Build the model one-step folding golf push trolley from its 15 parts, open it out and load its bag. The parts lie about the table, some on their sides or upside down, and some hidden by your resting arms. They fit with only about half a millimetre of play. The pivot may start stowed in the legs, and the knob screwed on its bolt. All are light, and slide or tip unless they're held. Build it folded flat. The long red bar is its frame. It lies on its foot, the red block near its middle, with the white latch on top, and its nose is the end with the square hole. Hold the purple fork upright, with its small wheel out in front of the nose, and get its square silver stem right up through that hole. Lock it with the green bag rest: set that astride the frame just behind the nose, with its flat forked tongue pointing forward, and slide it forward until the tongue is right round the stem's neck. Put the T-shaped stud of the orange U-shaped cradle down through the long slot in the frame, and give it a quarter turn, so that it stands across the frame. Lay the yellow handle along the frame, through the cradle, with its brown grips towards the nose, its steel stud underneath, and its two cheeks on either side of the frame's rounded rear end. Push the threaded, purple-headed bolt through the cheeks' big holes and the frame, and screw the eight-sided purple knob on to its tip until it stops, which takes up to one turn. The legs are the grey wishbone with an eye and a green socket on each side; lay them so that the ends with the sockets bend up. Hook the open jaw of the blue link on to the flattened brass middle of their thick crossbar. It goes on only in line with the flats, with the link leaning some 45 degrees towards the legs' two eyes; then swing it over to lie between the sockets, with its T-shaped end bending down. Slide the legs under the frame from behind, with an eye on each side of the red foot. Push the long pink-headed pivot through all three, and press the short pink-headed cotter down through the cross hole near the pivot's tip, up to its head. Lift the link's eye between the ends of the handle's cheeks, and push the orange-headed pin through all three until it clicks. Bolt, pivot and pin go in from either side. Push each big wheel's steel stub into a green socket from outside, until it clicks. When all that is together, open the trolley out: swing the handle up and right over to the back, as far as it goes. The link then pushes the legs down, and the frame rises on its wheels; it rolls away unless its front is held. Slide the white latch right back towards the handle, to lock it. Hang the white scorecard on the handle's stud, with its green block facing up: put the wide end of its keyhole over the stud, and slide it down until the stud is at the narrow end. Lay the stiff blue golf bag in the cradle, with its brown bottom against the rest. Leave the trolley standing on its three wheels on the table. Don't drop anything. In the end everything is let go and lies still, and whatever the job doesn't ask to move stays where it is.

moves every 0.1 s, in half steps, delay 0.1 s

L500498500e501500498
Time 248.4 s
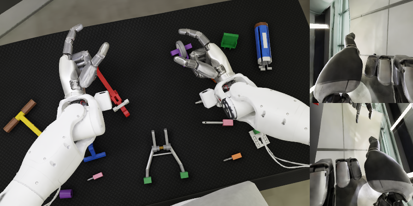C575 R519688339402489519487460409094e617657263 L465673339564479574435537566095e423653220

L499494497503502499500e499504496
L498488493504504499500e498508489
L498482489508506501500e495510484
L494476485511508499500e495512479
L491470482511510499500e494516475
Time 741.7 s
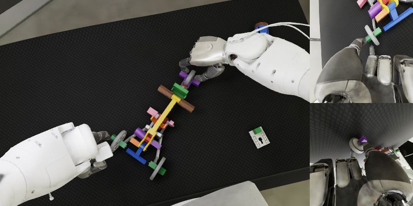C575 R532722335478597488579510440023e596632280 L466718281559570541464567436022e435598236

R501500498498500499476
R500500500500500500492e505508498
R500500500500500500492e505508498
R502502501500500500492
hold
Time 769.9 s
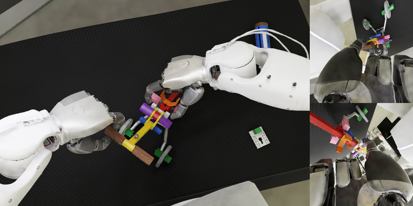C575 R509688301467583455582502443062e612628275 L478665278528596492551493586016e409606197

R511478517
R512480515
R507490509
R502498505
hold
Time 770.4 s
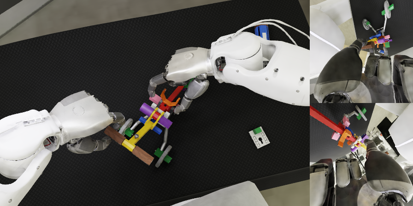C575 R510684303467583455582502443062e615624273 L478665278528596492551493586016e409606197

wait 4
R530498510504504495500e518482491
R588486528510516491500e555450470
R623472536511524491500e580434447
R599474526508522496500e566454451
R541488510504510501500e529482476
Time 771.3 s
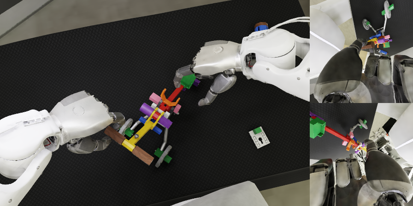C575 R531680308467587464574501433062e623617268 L478665278528596492551493586016e409606197

R508498503
hold
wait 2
R506504502500502500500e503498499
R522520503501506498500e508498494
R544542507501512498500e517500487
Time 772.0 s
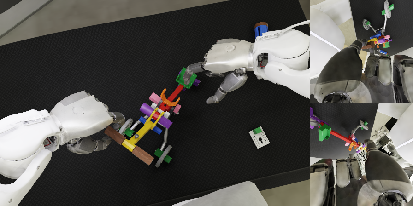C575 R534682309465587466572501431062e628615264 L478665278528596492551493586016e409606197

R564560510503516499500e524502481
R583572505504520499500e530502474
R596578497504524501500e534504467
R604580487502526501500e536506464
R606582475502526501500e536508462
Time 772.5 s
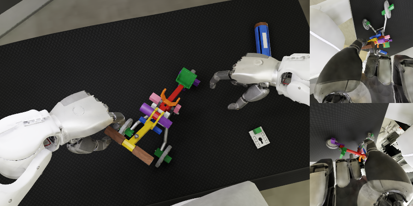C575 R556701309460588475557503418062e635616258 L478665278528596492551493586016e409606197

R604578462503526503500e535510461
R597570453501526503500e533510460
R584562446501524503500e528512463
R569552446501520504500e524512466
R555540451501516504500e518510472
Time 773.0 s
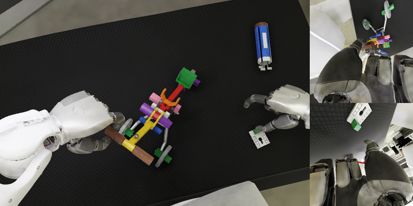C575 R581720296453587487536506407062e643618248 L478665278528596492551493586016e409606197

R539528461501512503500e513508479
R521516476500508500500e509504486
R507506492e504502495
hold
hold
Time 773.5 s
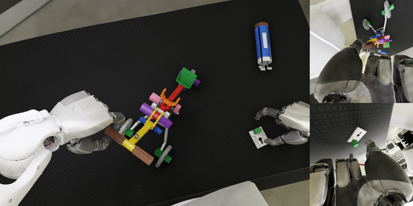C575 R586724290451587490530506405062e645620245 L478665278528596492551493586016e409606197

hold
hold
R494510498500500500466
R488520498502500501466
R489520496500498500490
R491518497
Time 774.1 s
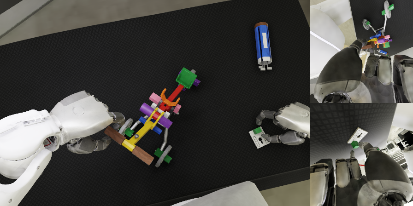C575 R584727290451587490531507405028e644622247 L478665278528596492551493586016e409606197

R490516499
R492516497e499516504
R492516497e500518500
R497512497
R498504499
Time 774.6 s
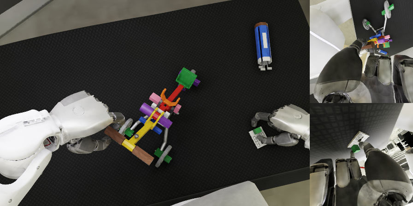C575 R582730290451587490531507405028e642624249 L478665278528596492551493586016e409606197

hold
R500500500500500500471
R500500500500500500471
R500500500500500500490
R500500500500500500490
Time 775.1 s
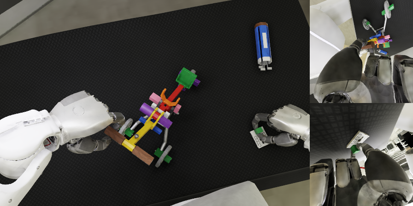C575 R582730290451587490531507405013e643624249 L478665278528596492551493586016e409606197

R500500500500500500490
R500488500
R500476500
R499476502
R499476502e521500463
R500472500e525502453
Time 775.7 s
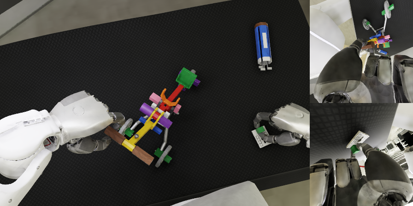C575 R582726290451587489531506405013e645623245 L478665278528596492551493586016e409606197

R499474502
R499486502
hold
hold
hold
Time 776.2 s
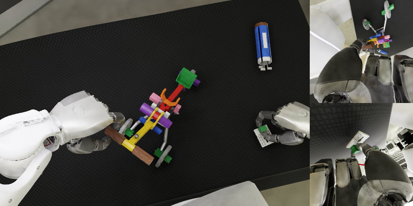C575 R582723290451587490531506405013e648623239 L478665278528596492551493586016e409606197

hold
R495494509501502503490e499498502
R482476528502508505490e495492509
R465452552501516509490e493484514
R450428572502520513490e488478521
R441410579502524518490e485470525
R437396580500526519490e483464526
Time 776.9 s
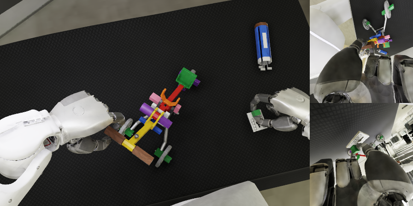C575 R572708304441581500514510402013e646618243 L478665278528596492551493586016e409606197

R432388574497526520490e481458525
R430386563493526521490e477454524
R433390547489526519490e476450519
R436398531486524516490e476448515
R442408516484520516490e475448511
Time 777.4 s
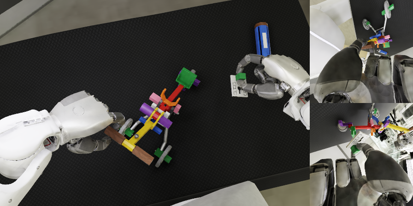C575 R554678319428569510487501401013e640606248 L478665278528596492551493586016e409606197

R449422501483516511490e477450505
R458438494485514507490e480456502
R465454490487510506490e483464500
R476468490490508505490e487474500
R487482494493504502490e492484497
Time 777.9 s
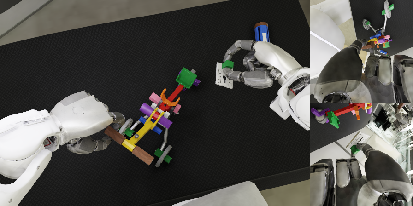C575 R543663318424564510476486404013e635596249 L478665278528596492551493586016e409606197

R496494499e496494499
hold
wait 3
R497498501e497498501
R493496502496504501490e492492506
R484494503491506501490e483486511
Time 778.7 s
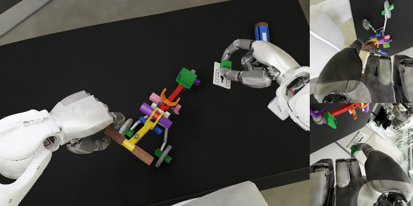C575 R542662318424564509474483405013e633593250 L478665278528596492551493586016e409606197

R476494502489508502490e473480516
R468494502486508504490e466474520
R458492498482510502490e459472522
R450494491478510501490e452470524
R443500482476510502490e445470525
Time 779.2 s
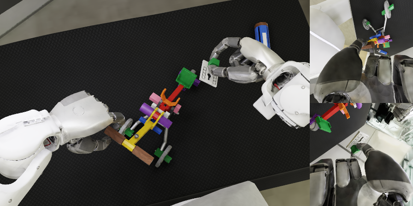C575 R532660318423563506467468411013e624587254 L478665278528596492551493586016e409606197

R435504473474510502490e440472526
R430508465470510500490e437474525
R427512454468510502490e433478521
R428516446468508500490e434482520
R430520438469506498490e435486518
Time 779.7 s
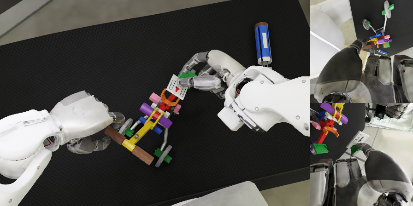C575 R513662307422562495459444428013e607581260 L478665278528596492551493586016e409606197

R434522433471506498490e438488515
R442520434471504498490e443492512
R452518437473504497490e451494508
R462516445480502497490e459496507
R473512457484502497490e471498505
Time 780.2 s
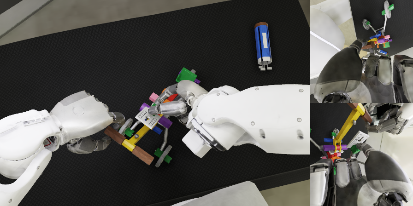C575 R499667290422561483456428446013e594579263 L478665278528596492551493586016e409606197

R483508475491502497490e482500502
R494504492e493500502
hold
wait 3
R499502497 L500500500506500496490
R497504497 L500500500511500491490
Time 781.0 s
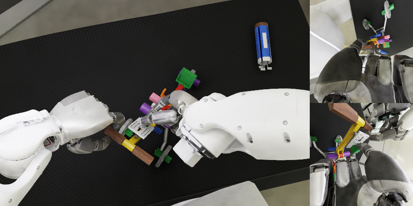C575 R497668287423561481454427450013e590578264 L478665278529596493551491586016e409606196

R497504497 L500502500514500490490
R497504497e482484490 L500502500514500490490
R497502497e479482487 L500500500509500493490
R497502497
R497504497
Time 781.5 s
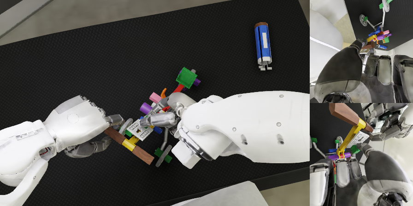C575 R496669286423561481454427450013e587577263 L478666278535593502550479584016e408610193

R497506497
R497504497
R499502497e488490492
Re488490492
hold
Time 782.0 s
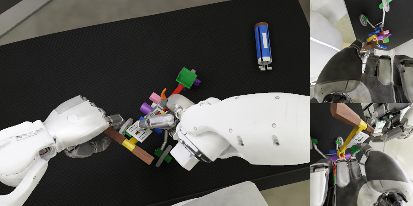C575 R496670286423561481454427450013e586576262 L478666278536593502550479584016e408610192

hold
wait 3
R499502497497498501490
R498504495497496501490
R499504497
hold
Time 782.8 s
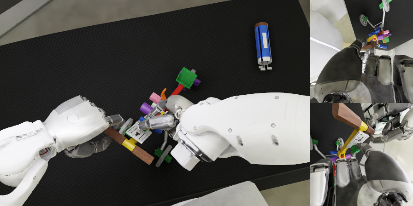C575 R495670285423560479455426450013e585576262 L478666278536593502550479584016e408610192

R497500501
R497502501
Re491494495
R501502498e492492493
hold
R501502498
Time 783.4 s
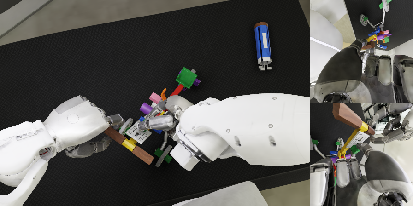C575 R495671285423561479455426450013e584576262 L478666278536593502550479584016e408610192

R501500498
R498500499
R496500499
R498502499
R497502501
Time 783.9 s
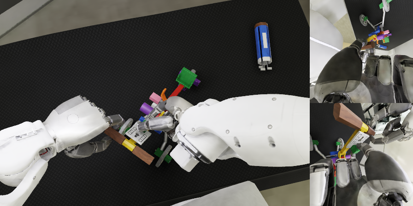C575 R495671284423561479455426450013e584575262 L478666278536593502550479584016e408610192

hold
R500502500
R501502498
R501502498
R501502498
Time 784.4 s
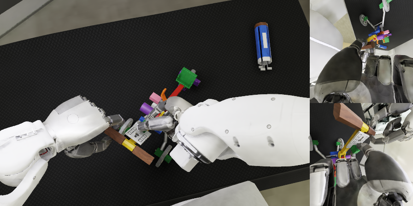C575 R495671284423560479455426450013e584576262 L478666278536593502550479584016e408610192

R501500498
R499500497
R498502499
hold
hold
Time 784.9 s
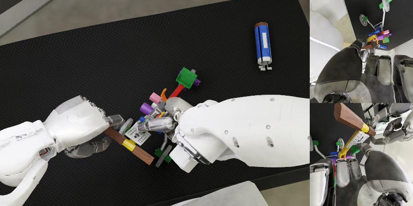C575 R495671284423561479455426450013e584576262 L478666278536593502550479584016e408610192

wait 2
R498500499
R497502497501500503490
R497504497
R497504497
R497502497
R498502495
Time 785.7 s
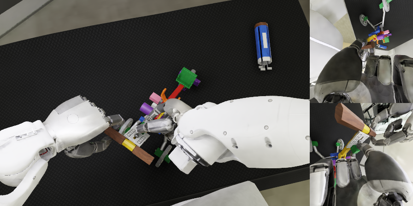C575 R494672284423560480456426449013e583576263 L478666278536593502550479584016e408610192

R499502497
hold
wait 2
R499502497500500500514
R499500497500500500507
hold
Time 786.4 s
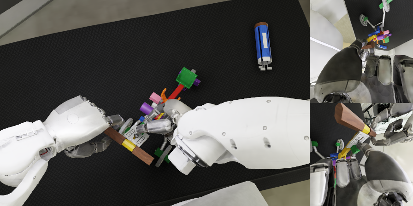C575 R494672284423560480456426449017e583577263 L478666278535593502550479584016e408610192

hold
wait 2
R500502500
R502506501
R503508503
R505508504
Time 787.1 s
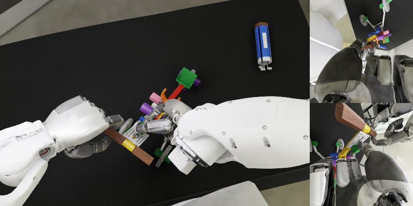C575 R494673284422560480456426449017e583577263 L478666278535593502550479584016e408610192

R505508504
R507508504
R506510506
R508512507
R509510505499502497513
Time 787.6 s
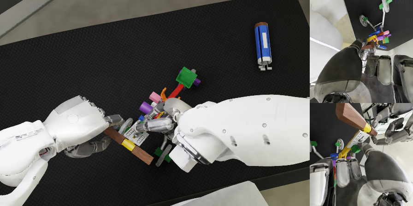C575 R494674284422559479458425449017e583578264 L478666278535594502549479584016e408610192

R507508504499502497513
R500500500500500500506
hold
hold
hold
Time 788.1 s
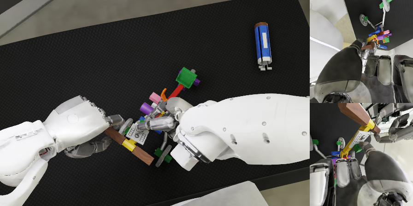C575 R495675285423560480456426450028e584578264 L478666278536593502550479584016e408610192

R508492501
R518486504
R519488507
R519486507
R521484507
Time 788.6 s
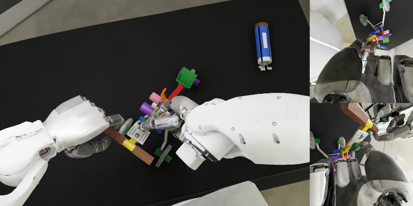C575 R499672286423560479456425450028e586576262 L478665278536593502550479584016e408610192

R516486508
R509494505
R503498503
hold
hold
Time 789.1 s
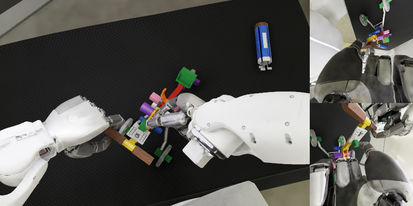C575 R501671286422560479456425450028e593574258 L478666278536593502550479584016e408610192

R526478515e525488483
R581434536503502499500e578466445
R615406535e614464415
R590424516499502502500e595480427
R537466504e541496468
R506494500
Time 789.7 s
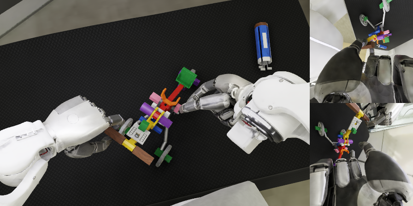C575 R520655292422560480456426450028e608569247 L478666278536593502550479584016e408610192

R500500500
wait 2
R497500501e499502502
R487498500497500503500e499506508
R475498498492502510500e499512516
R463496496490502516500e500518525
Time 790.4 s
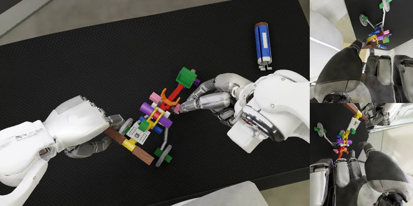C575 R518655291420556479458423452028e608571249 L478666278536593502550479584016e408610192

R451494496487504519500e499526534
R442492495484506522500e498532542
R437488497481508525500e500540544
R434482501475512529500e500548549
R432478506472514533500e500554549
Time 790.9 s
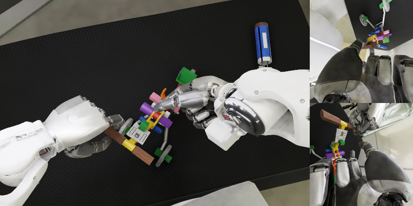C575 R502651291408533477475408469028e608580259 L478666278536593502550479584016e408610192

R436474514469518534500e502562549
R442472522465522534500e505570546
R450472534460524535500e506578544
R462472548458528536500e508584539
R476476564455534537500e510588531
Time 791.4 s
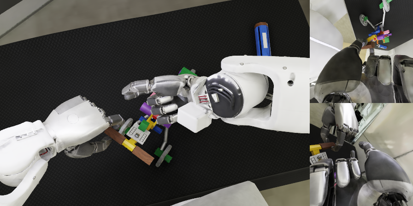C575 R487643298400494493505400505028e609599270 L478666278536593502550479584016e408610192

R492484580452536534500e513592524
R509496592448538533500e514594515
R529512601445542532500e517596506
R549532608444544527500e520596496
R569550613445546525500e523592489
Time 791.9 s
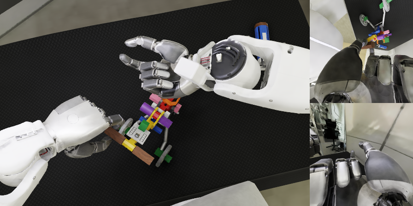C575 R491643324413472540544420541028e614624273 L478666278536593502550479584016e408610192

R587568610443546525500e524588481
R604586604442546522500e526584473
R618604594442544520500e527578465
R629616580445544519500e528570461
R637624562448544516500e530562455
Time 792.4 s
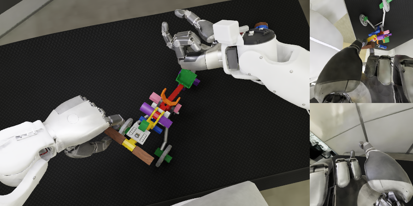C575 R520666351445490583578459547028e620645266 L478666278536593502550479584016e408610192

R643626545449542514500e529556453
R646624529451540513500e530546451
R645620514457538513500e527538452
R641614502460534512500e527532452
R632604491463532510500e524526455
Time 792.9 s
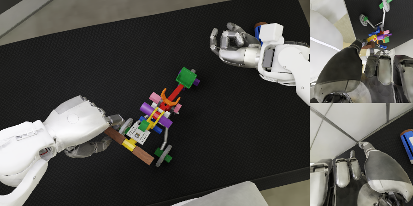C575 R559698358478525594596487526028e628657254 L478666278536593502550479584016e408610192

R622590483470530509500e523520457
R612580477474526508500e522514461
R600568475477522507500e518510466
R582552476482518504500e514508473
R564540480486514504500e512504479
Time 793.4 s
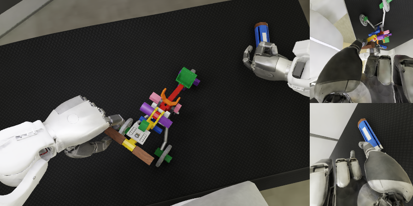C575 R587718353497546589600497504028e633661245 L478666278536593502550479584016e408610192

R546528484489510502500e507502486
R527514490493506502500e505502491
R510506497e501500496
hold
hold
